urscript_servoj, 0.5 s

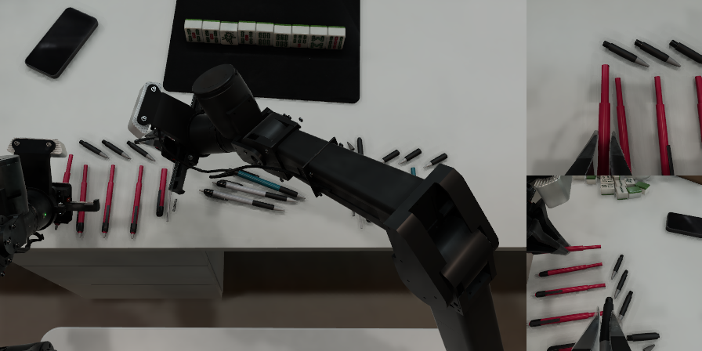R joints 46 123 91 -4 -27 -22, 351 170 119, 17 83 -53, 98 -18 3, 9. L joints 8 69 28 -14 6 8, 288 323 52, 56 -4 -83, -4 -100 1, 10. Camera 0 1 850, 37 0 -93, 0 -100 0
servoj([0.8097, 2.1540, 1.5870, -0.0723, -0.4755, -0.3775]) # right
rq_move(228) # right
servoj([0.1343, 1.2073, 0.4962, -0.2414, 0.1077, 0.1453]) # left
rq_move(227) # left

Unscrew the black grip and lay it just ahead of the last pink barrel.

servoj([0.8820, 2.2776, 1.7028, 0.0124, -0.3238, -0.2507]) # right
rq_move(255) # right
servoj([0.2514, 1.3451, 0.4059, -0.0085, 0.1360, 0.2051]) # left
rq_move(255) # left
